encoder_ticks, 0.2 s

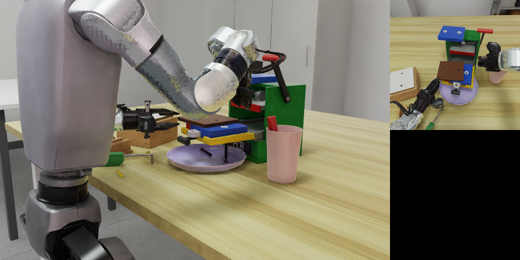R joints -45 -17 -3 2 112 80 -83, 352 -79 155, 58 26 -77, -14 96 23, 21. L joints -17 57 -66 -10 33 24 38, 298 110 98, 90 -44 -1, 2 1 100, 22. Camera -265 -676 291, 61 76 -22, 78 -62 0
1532,1854,2013,2069,3323,2959,1107,21,1856,2695,1298,1937,2428,2323,2476,22

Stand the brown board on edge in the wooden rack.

1532,1854,2013,2070,3323,2959,1107,20,1832,2674,1297,1950,2428,2329,2454,22
